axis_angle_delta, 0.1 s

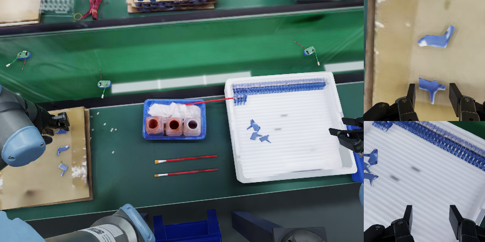R 366 -396 154, 41 28 -87, 57 -82 0, 48. L 394 462 39, 0 -1 -100, -30 95 -1, 45. Camera 213 61 756, 28 -1 -96, -1 -100 1

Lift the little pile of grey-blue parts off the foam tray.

right position: 0.0 0.0 0.0; rotation: -0.94 -0.14 0.32 0.1; gripper: 4.8
left position: 0.0 -0.2 0.7; rotation: 0.18 0.66 0.73 0.6; gripper: 4.9
